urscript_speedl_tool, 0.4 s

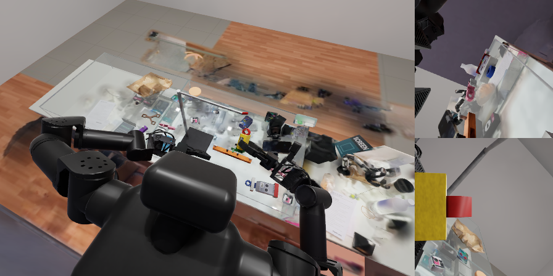R 155 674 377, -74 2 67, 47 73 49, 67. L 0 762 320, 94 27 -22, 11 38 92, 42. Camera 894, 0 86 51, 100 0 0

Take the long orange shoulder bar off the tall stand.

speedl(in_tool([0.064, 0.039, 0.054, -1.19, -0.21, -0.54]), a=5) # right
rq_move(192) # right
speedl(in_tool([0.056, 0.078, 0.045, -0.19, 1.15, 0.70]), a=5) # left
rq_move(153) # left
